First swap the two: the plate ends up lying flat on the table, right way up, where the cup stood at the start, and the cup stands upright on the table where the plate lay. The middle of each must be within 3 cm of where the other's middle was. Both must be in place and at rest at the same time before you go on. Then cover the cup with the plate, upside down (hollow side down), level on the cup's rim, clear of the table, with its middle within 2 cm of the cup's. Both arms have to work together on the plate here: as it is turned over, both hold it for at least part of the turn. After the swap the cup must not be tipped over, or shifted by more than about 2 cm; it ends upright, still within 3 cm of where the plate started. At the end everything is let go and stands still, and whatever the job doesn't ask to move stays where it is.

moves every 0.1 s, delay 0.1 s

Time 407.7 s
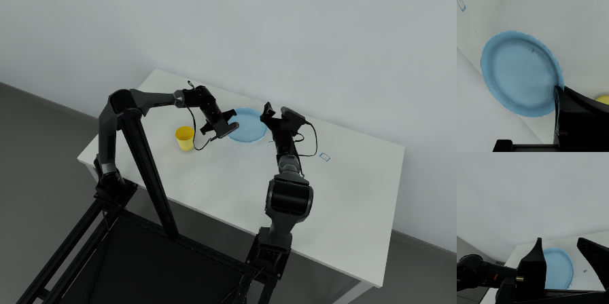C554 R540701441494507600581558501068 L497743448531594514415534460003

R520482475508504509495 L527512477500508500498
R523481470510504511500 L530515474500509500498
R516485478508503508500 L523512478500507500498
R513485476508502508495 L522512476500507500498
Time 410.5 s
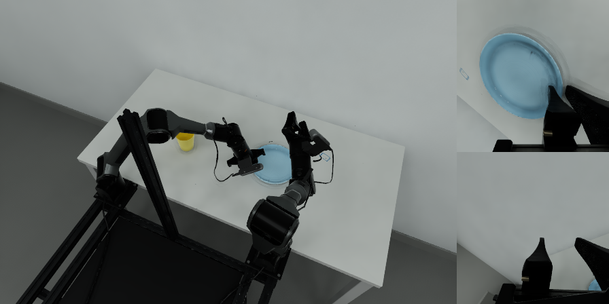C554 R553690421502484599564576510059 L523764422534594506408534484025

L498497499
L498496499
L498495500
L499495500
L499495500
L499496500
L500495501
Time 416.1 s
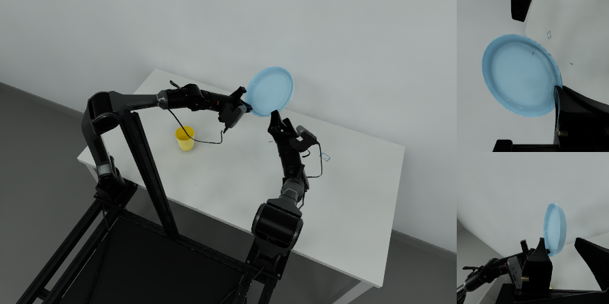C554 R539689422487484598562576520059 L518703444578553533451585481003

R488501501500496500500 L499482502501499494498
R489501501500497500500 L498482503501499494498
R493501500 L498483503501499495498
R496501500 L499485502501499495498
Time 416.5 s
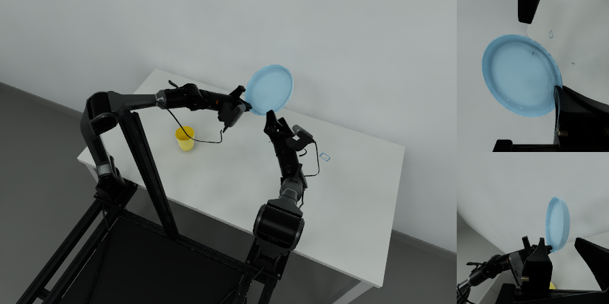C554 R536689423483484597561576523059 L517702444579552533452586481003

L500486501501499495498
L500486501501499495498
L500486501501499496498
L500488501501500497498
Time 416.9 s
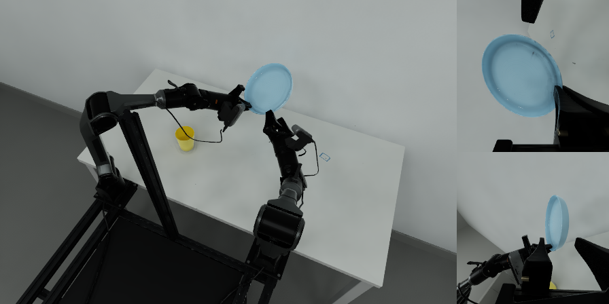C554 R535689423482484597561576523059 L517701445580550534454587481003

L500492501
L501494501
L501495500
L501497500
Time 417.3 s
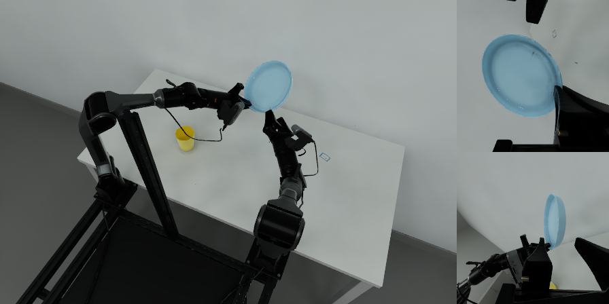C554 R535689423482484597561575524059 L517699445580549534455587482003

L501498500
hold
hold
hold
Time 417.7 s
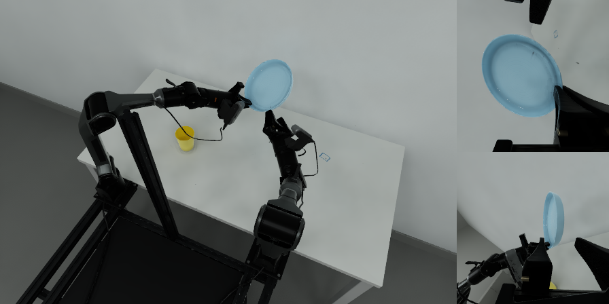C554 R535689423482484597561575523059 L517698445581548534456588482003

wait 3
R502500515502498501500
R503500528504497501500
R503496527505496500500
R500492526505497500494
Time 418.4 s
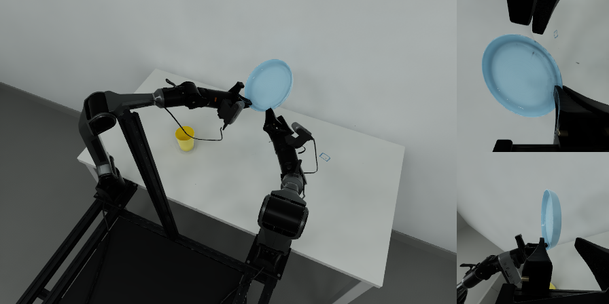C554 R536691428481485597560576524059 L517698445581548534456588482003

R498490523504498500494
R497491523503499500500
R498492520
R499495515
